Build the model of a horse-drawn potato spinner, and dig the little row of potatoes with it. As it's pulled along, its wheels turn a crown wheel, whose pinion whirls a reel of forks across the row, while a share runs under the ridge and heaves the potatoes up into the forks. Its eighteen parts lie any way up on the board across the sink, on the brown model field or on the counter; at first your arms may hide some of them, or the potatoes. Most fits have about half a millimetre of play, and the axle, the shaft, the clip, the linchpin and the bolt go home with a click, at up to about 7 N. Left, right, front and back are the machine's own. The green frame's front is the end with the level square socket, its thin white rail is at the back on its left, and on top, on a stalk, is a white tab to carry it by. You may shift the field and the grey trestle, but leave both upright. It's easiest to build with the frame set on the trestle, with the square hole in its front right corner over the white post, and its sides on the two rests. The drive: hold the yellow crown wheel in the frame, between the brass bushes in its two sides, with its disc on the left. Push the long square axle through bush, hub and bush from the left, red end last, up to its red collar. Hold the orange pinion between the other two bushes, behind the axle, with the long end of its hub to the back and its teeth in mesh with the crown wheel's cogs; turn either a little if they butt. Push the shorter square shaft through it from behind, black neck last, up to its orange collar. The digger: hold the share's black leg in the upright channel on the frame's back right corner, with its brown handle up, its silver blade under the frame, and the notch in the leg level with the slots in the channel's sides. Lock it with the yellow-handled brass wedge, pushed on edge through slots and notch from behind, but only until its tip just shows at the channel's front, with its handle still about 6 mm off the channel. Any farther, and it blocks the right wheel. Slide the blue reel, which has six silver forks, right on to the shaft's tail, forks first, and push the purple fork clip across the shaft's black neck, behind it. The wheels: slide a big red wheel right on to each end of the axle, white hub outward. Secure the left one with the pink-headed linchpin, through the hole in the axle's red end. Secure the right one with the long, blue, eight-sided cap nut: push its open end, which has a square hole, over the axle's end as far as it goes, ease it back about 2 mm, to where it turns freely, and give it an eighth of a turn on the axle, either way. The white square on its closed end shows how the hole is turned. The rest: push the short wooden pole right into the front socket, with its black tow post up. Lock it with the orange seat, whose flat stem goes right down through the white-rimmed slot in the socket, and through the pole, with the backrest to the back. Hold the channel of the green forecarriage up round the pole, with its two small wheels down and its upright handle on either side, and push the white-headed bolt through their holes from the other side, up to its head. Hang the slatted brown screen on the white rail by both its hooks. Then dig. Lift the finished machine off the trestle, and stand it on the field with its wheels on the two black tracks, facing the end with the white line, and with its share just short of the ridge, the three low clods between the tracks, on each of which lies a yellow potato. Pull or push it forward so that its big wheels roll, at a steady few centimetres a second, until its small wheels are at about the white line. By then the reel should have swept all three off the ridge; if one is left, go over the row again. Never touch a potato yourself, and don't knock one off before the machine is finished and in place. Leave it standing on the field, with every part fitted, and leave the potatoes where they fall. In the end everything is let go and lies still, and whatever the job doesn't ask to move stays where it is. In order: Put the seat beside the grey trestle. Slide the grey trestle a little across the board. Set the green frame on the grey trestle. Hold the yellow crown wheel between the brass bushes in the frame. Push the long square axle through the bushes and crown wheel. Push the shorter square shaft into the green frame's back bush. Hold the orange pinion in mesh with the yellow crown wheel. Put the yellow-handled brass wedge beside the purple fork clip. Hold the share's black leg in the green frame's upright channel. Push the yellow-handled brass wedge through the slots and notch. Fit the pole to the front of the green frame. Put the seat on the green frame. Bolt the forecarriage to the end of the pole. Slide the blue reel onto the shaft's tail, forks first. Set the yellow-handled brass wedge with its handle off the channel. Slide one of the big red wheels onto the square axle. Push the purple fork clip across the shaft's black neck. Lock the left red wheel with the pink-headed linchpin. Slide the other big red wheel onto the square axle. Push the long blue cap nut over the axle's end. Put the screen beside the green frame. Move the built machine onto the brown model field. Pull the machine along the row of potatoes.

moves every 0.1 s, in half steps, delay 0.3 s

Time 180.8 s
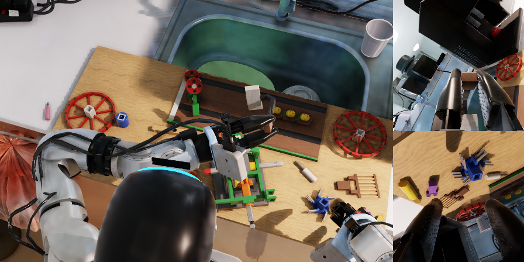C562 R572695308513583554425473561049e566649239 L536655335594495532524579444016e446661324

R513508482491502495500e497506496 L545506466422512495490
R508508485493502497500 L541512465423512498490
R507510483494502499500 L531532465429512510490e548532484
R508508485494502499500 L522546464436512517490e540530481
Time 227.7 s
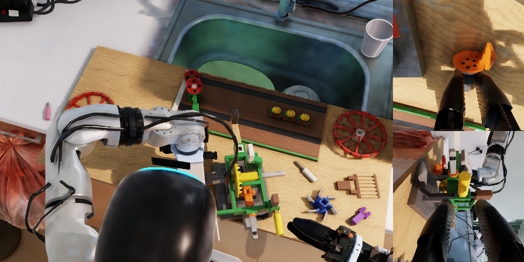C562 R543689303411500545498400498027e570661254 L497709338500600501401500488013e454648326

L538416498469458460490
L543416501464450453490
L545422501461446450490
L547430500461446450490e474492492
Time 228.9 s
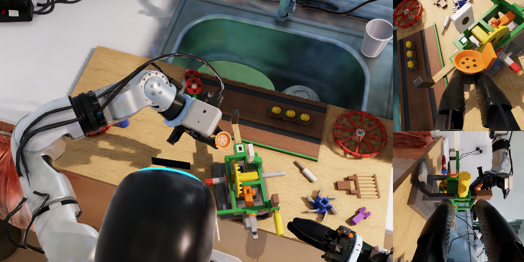C562 R543689303411500545498400498027e570661254 L514680340572567483456525414013e441647323

L539492504468450451490
L537488504470452452490
L529482501483472468490
L516478501495488483490
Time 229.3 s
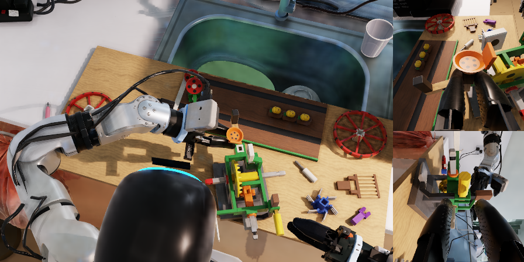C562 R543689303411500545498400498027e570661254 L520681341591542499495509401013e437655321

L508478501503498491490
L506482497501502494490
L505486495
L505486495
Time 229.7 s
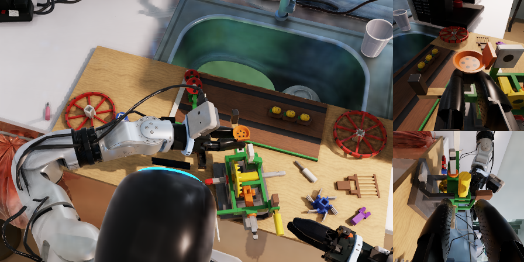C562 R543689303411500545498400498027e570661254 L523681342595528512513499401013e436662320

L504488497
L502492498
L502496498
hold
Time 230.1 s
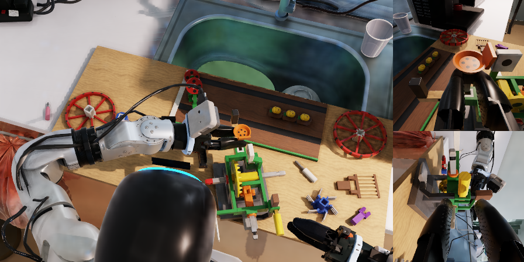C562 R543689303411500545498400498027e570661254 L524680342596527512513498401013e436662320

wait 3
L502504500502500498490
L504508499503500493490
L502514502503500493490
L501518504
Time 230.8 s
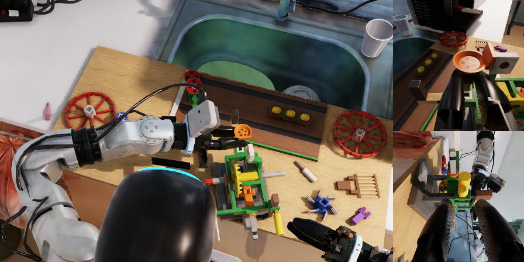C562 R543689303411500545498400498027e570661254 L524679341596526511512498401013e436662320

L498516502
L498512500
L496510501
L498508500
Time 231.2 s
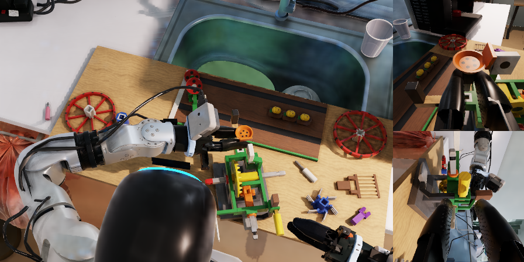C562 R543689303411500545498400498027e570661254 L525680341597522511512499401013e437664319

L498508500
L496508501
L498508500
L498506502
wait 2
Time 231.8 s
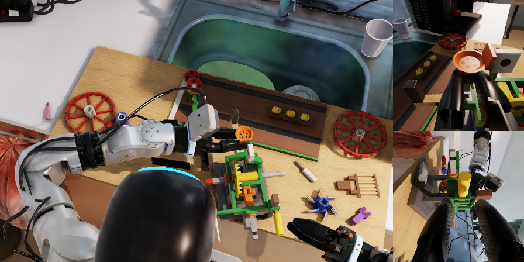C562 R543689303411500545498400498027e570661254 L525681341597522511512499401013e437664319

hold
hold
L500500498
L498500500
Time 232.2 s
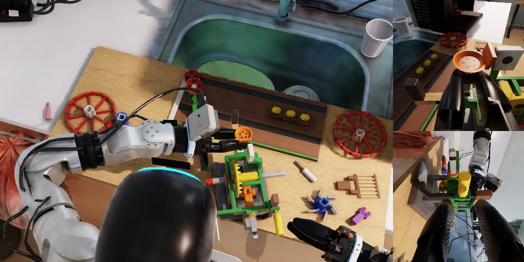C562 R543689303411500545498400498027e570661254 L525681341597523512512499401013e437664319

L498500498498500502490
L496500499497500505490
L496502499
L498504500
L500504500
L500506500
L500508500
L502508500
